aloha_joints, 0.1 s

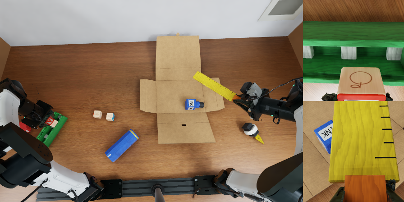R joints -38 89 68 -65 -52 -85, 301 -313 192, 52 59 -62, 76 -65 1, 20. L joints 36 111 86 -69 -1 -25, 277 453 86, -6 -3 -100, 88 -48 -4, 30. Camera 68 20 797, 37 -1 -93, -4 -100 -1
[0.626, 1.933, 1.498, -1.200, -0.009, -0.440, 0.29, -0.664, 1.549, 1.186, -1.135, -0.908, -1.491, 0.20]

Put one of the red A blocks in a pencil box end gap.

[0.617, 1.905, 1.470, -1.182, 0.016, -0.456, 0.24, -0.664, 1.549, 1.186, -1.135, -0.908, -1.491, 0.16]
